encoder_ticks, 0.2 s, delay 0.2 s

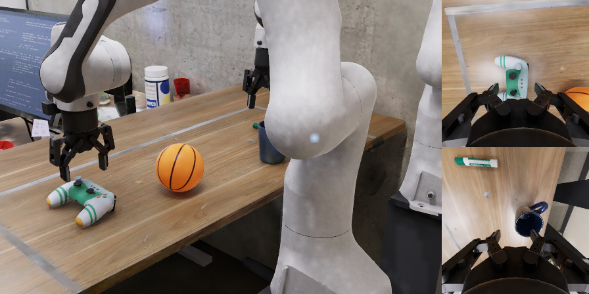R joints 7 0 -3 -143 19 140 36, 454 -179 145, -4 20 -98, -100 1 4, 71. L joints 11 20 -4 -125 2 146 -36, 556 321 86, 0 0 -100, -5 -100 0, 85. Camera -409 920 579, 63 -68 -37, -73 -68 0
2132,2046,2018,419,2261,3642,2457,71,2175,2275,2003,620,2076,3704,1634,85

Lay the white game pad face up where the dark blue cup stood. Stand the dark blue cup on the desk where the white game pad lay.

2144,2108,2021,405,2267,3718,2451,42,2172,2335,2010,610,2082,3773,1632,85
